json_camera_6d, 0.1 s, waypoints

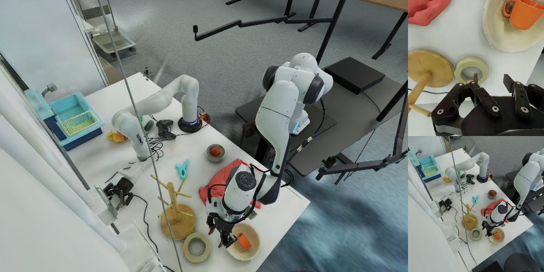R 47 409 886, -24 79 56, 62 57 -54, 57. Camera 1049, 0 -65 -76
{"arm": {"position": [0.047, 0.409, 0.886], "rotation": [0.750, -0.218, 0.624, 0.617, 0.570, -0.543], "gripper": 0.057}}

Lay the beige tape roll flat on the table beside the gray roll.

{"arm": {"position": [0.029, 0.435, 0.882], "rotation": [0.747, -0.219, 0.628, 0.615, 0.587, -0.526], "gripper": 0.058}}
